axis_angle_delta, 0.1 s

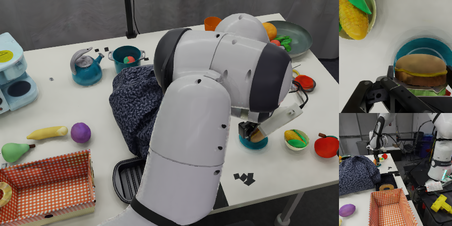R 460 -437 39, 4 -17 -98, -27 95 -17, 75. Camera -175 33 965, 64 -17 -75, -25 -97 0

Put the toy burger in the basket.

position: 0.2 -0.1 0.0; rotation: -0.15 -0.96 0.25 0.2; gripper: 3.4
